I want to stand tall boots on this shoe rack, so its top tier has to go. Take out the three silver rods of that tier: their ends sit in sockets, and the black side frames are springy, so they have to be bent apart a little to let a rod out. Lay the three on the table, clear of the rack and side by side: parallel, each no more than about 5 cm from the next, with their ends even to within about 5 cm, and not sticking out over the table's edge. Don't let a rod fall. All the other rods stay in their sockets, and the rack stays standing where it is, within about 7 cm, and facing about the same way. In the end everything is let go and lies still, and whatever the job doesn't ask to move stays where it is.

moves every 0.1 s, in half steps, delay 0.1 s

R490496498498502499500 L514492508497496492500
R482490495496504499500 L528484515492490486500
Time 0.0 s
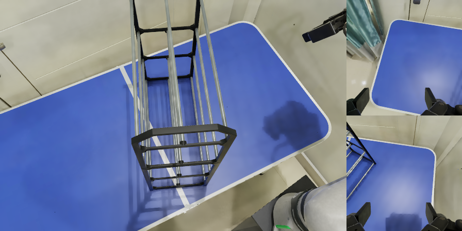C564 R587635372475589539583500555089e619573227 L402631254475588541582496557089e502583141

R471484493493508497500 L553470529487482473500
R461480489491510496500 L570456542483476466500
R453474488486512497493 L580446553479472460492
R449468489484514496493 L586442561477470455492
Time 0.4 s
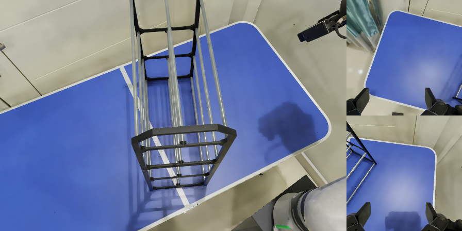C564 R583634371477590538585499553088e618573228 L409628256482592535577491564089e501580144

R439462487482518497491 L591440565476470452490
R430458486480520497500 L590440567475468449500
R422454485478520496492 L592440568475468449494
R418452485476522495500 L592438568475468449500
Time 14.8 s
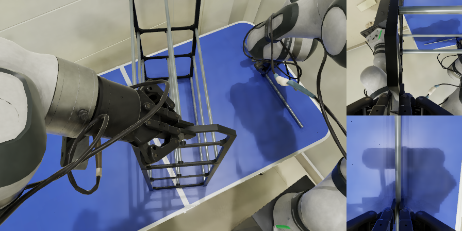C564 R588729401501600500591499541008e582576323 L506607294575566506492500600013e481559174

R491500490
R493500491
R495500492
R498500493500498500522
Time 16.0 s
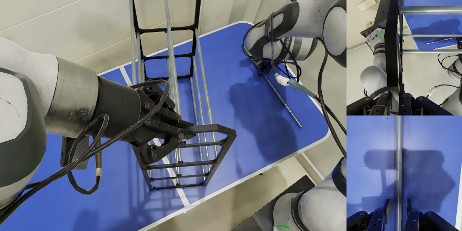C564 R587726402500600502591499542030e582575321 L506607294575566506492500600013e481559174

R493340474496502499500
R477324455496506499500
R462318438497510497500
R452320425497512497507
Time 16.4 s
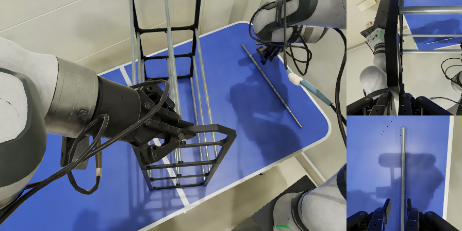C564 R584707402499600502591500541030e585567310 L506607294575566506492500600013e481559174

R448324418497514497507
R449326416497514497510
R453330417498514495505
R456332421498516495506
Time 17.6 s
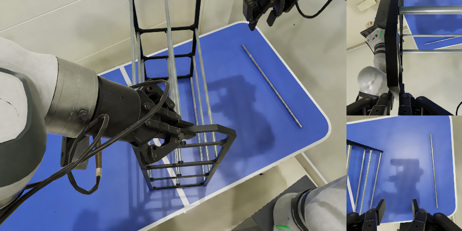C564 R553635377497600501596502528050e596556265 L506607294575566506492500600013e481559174

R417366444498520493500
R398386448496520494500
R383400448495520496500
R369424456495520496504
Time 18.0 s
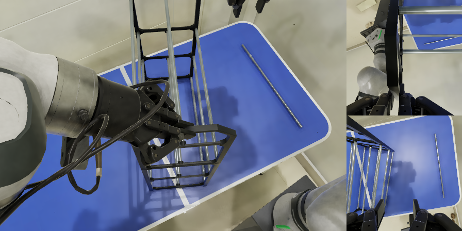C564 R538616369498600502597501522051e595556263 L506607294575566506492500600013e481559174

R360442463495520496500
R353466469493518495500
R347480473493518495500
R345490479494518493500
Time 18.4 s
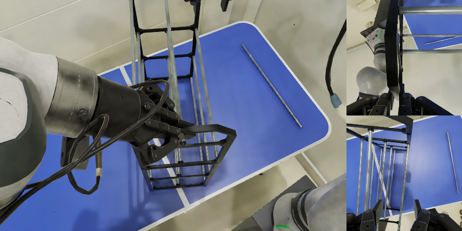C564 R515609361498600503598502518055e590556267 L506607294575566506492500600013e481559174

R345494480494518493500
R350506483494518493500
R359516486496516494500
R393542493497516492500
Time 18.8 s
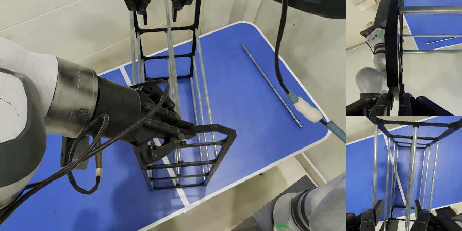C564 R486611355497600500599503513055e580557278 L506607294575566506492500600013e481559174

R422564502499514491500
R458574514503512493500
R484574519505512493500
R504562519507510494500
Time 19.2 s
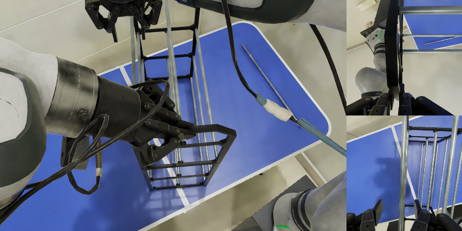C564 R474622353498600496599503511055e573559285 L506607294575566506492500600013e481559174

R514552514509510493500
R519530512509510493500
R520512510509508493500
R520500510508508495500
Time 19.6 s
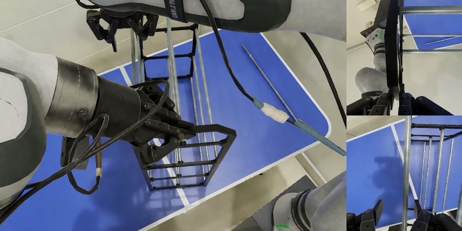C564 R473629354498600496599502510055e572560286 L506607294575566506492500600013e481559174

R520494510508508495500
R520494510508508495500
R522494511508508495500
R519494507508506495500
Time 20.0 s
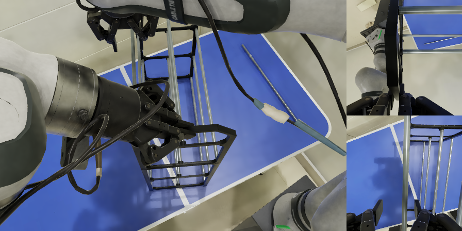C564 R474629355499600497600502509055e572560286 L506607294575566506492500600013e481559174

R516496504506504496500
R511498500
R506500500
hold
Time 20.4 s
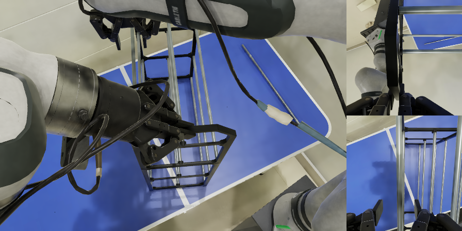C564 R476628355501600500600499507055e573559285 L506607294575566506492500600013e481559174

hold
hold
hold
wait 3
R497500501500498500475
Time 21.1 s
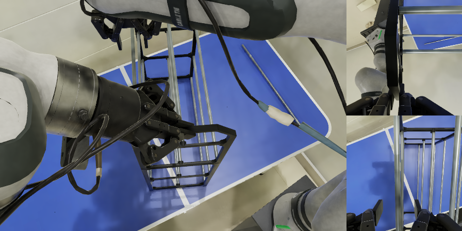C564 R476628355501600500600499507055e573559284 L506607294575566506492500600013e481559174

R497498501500498500475
R497498501500498500460
R497498501500498500460
R499498502500498500468
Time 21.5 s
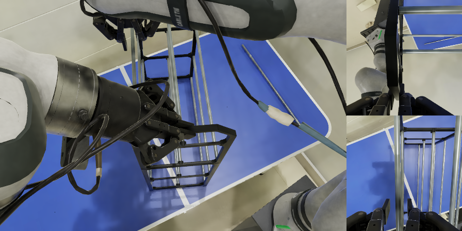C564 R476628355501600500600499507027e573559284 L506607294575566506492500600013e481559174

R499498502500498500478
R499498502500498500488
R499498502498498499492
R499498502498498499492
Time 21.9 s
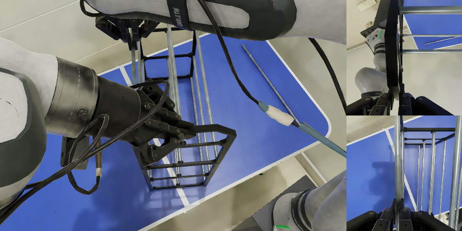C564 R476628355501600501600499507008e573559284 L506607294575566506492500600013e481559174

R499498502498498499492
hold
hold
hold
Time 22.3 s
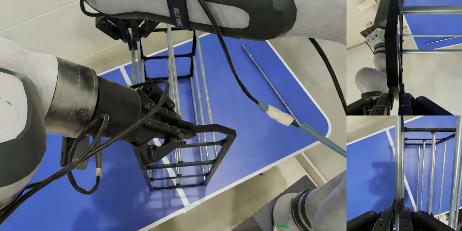C564 R476628355501600501600499508008e573559284 L506607294575566506492500600013e481559174

hold
R500500506
R498500510
R498500516
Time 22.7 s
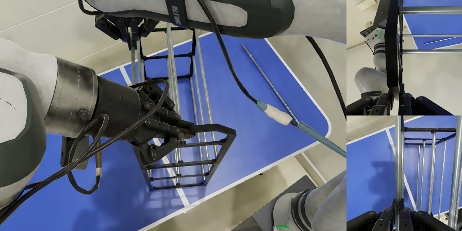C564 R476628355501600500600499508008e572560285 L506607294575566506492500600013e481559174

R498502521
R498502527 L501502496
R498504532 L502502494
R500504534 L503502493
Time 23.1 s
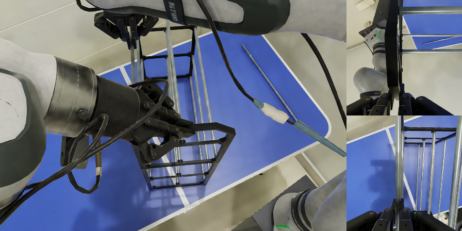C564 R476628356502600499600498509008e572560286 L506607295575566507492499600013e481559174

R500504539 L503502493
R500504534 L503502493
R501504530 L503502493
R501504524 L503502493
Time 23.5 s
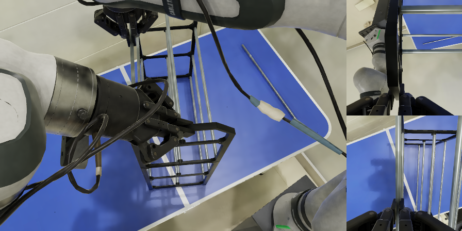C564 R475628358501600499600499508008e571560287 L506607295575566507491499600013e481559174

R502504522 L503502493
R503504520 L503502493
R503504520 L503502493
R504504519 L503502493
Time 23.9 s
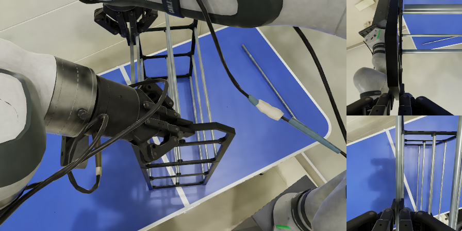C564 R475629359501600499600499508008e570561288 L506607295575566507491499600013e481559174

R502502516 L504502491
R500502511 L504502489
R497500507 L504502489
R495498507 L505502487
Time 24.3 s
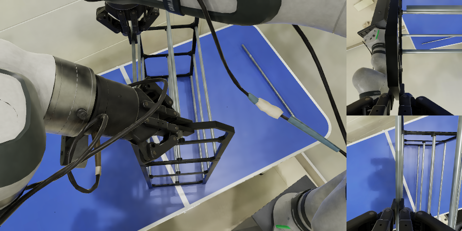C564 R476629360502600499600498508008e570561288 L506607295575566508491498600013e481559174

R495498507 L505502487
R492498505503504503492 L505502487
R487498506503508503492 L505502487
R484498502503512503492 L505502487
R479498498503514503492 L505502487
R478498491503516503492 L505502487
R476498484504514501492 L505502487
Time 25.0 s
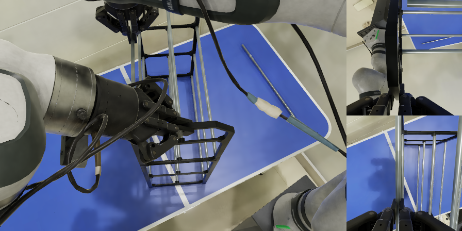C564 R475629360502600499600499505008e570561289 L506606296575565508491498600013e481559174

R479498472504512501492 L505502487
R482498463504510501492 L505502487
R485498451504508501492 L505502487
R489498444504506501492 L505502487
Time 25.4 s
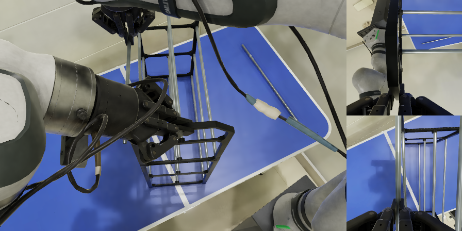C564 R474629359501600499600499501008e570561288 L506606296575565508491498600013e481559174

R493498440 L505502487
R499498435 L505502487
R502498439 L505502487
R507500438 L505502487
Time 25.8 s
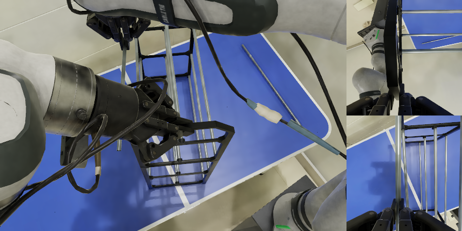C564 R472629355501600500600499501008e570561287 L506606295575565508491498600013e481559174

R510486446500508500492 L505502487
R514472452500512500492 L505502487
R524450456500520500492 L505502487
R534434457498526499492 L505502487
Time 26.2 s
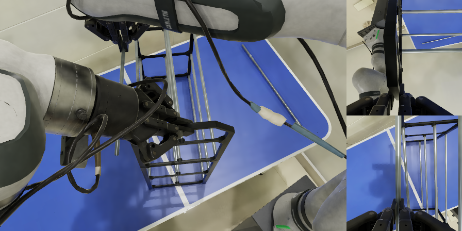C564 R471627353500600501600500500008e571560285 L506607295575565508491498600013e481559174

R550438464498532499492 L505502487
R563450471496538499492 L505502487
R571470476496540500492 L505502487
R578488477494542500492 L505502487
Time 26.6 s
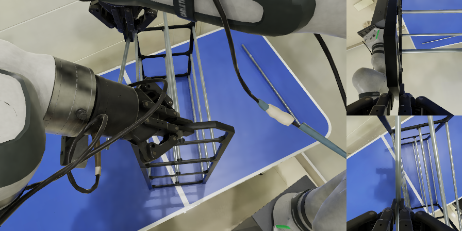C564 R477618354500600503599500486008e574559283 L506607295575565508491498600013e481559174

R578500475494542500492 L505502487
R581506469492542499492 L505502487
R581506467491542501492 L505502487
R584506466492544503492 L505502487
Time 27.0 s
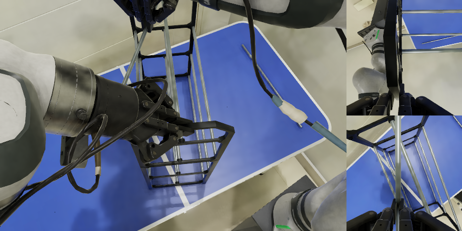C564 R487617359501600504595500468008e578558280 L506607295575565508491498600013e481559174

R595506464492540503492 L505502487
R604506463492536503492 L505502487
R611506462492526503492 L505502487
R617506459492516505492 L505502487
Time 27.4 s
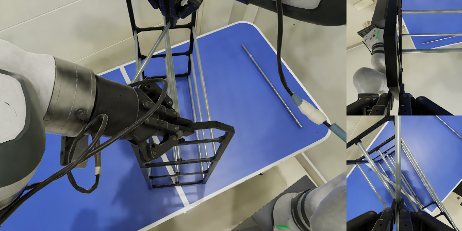C564 R500617362503600503588499453008e583557275 L506607295575565508491498600013e481559174

R625508465492502505492 L505502487
R631510471492490505492 L505502487
R643512485492474505492 L505502487
R649512498493460506492 L505502487
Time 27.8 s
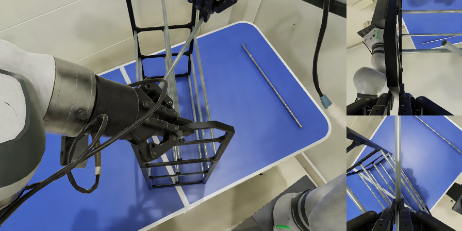C564 R519616365503600503588499453008e590556269 L506607295575565508491498600013e481559174

R653518508494452504492 L505502487
R654524517495446502492 L505502487
R644546521495446502492 L505502487
R632568525497444503492 L505502487
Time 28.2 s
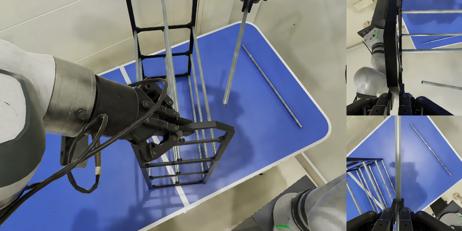C564 R543617373502600501597498475008e596556266 L506607295575565508491498600013e481559174

R607600529499448504492 L505502487
R586624527499452504492 L505502487
R562648524499458504492 L505502487
R544662524497462503492 L505502487
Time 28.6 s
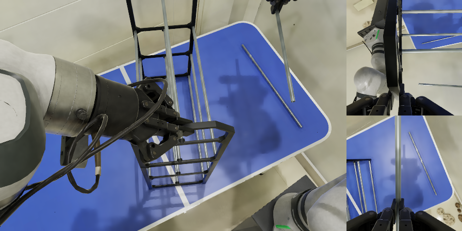C564 R564632383502600501600498504008e598556268 L506607295575565508491498600013e481559174

R534668524497464501492 L505502487
R529670526497466501492 L505502487
R527670525497470501492 L505502487
R525668525499472504492 L505502487
